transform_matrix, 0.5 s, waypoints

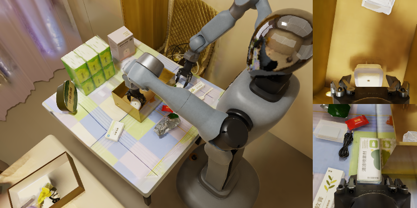R 425 -140 20, -4 50 -86, 100 6 -1, 53. L 536 144 36, 1 3 -100, -98 -22 -2, 83. Camera -27 612 1170, 35 -41 -84, -76 -66 0
right matrix: -0.048 0.998 -0.039 0.425 0.863 0.061 0.501 -0.140 0.502 -0.010 -0.865 0.020; gripper: 0.053
left matrix: 0.219 -0.976 0.011 0.536 -0.975 -0.219 0.028 0.144 -0.025 -0.017 -1.000 0.036; gripper: 0.083

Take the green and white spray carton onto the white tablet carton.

right matrix: -0.066 0.997 -0.041 0.411 0.849 0.078 0.522 -0.160 0.524 0.000 -0.852 0.048; gripper: 0.012
left matrix: 0.219 -0.976 0.011 0.535 -0.975 -0.218 0.029 0.144 -0.026 -0.017 -1.000 0.117; gripper: 0.084
